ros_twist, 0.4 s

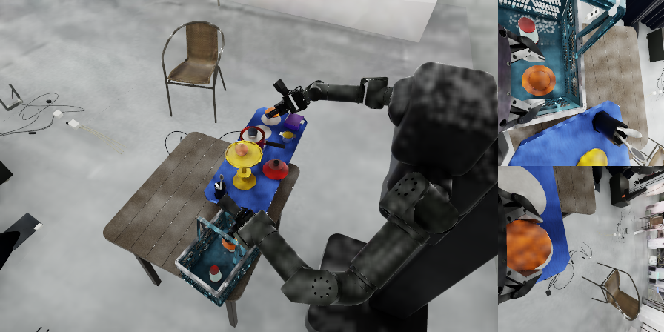R 622 -453 183, 72 -15 -67, -22 -98 -1, 81. L 519 250 151, 48 -14 -87, -27 -96 0, 67. Camera 228 750 1192, 26 -60 -75, -92 -39 0

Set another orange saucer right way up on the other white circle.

right_twist: {linear: {x: 0.007, y: -0.015, z: -0.044}, angular: {x: -0.01, y: 0.00, z: 0.00}}
right_gripper: {position: 0.039}
left_twist: {linear: {x: 0.000, y: 0.000, z: 0.000}, angular: {x: 0.00, y: 0.00, z: 0.00}}
left_gripper: {position: 0.066}
